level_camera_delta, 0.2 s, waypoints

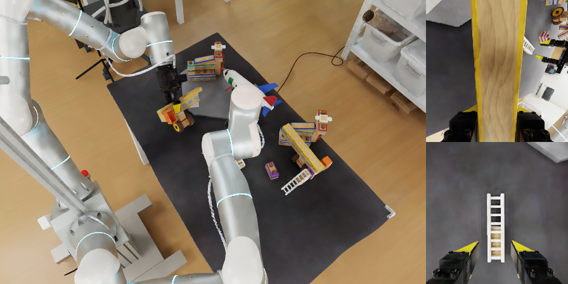R 104 1195 637, -1 100 0, 89 1 45, 46. L -156 1121 797, 20 67 -72, 60 -66 -45, 31. Camera 1260, 0 87 50, 100 0 0

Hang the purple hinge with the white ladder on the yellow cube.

R500512501500500500499 L500500500500500500469
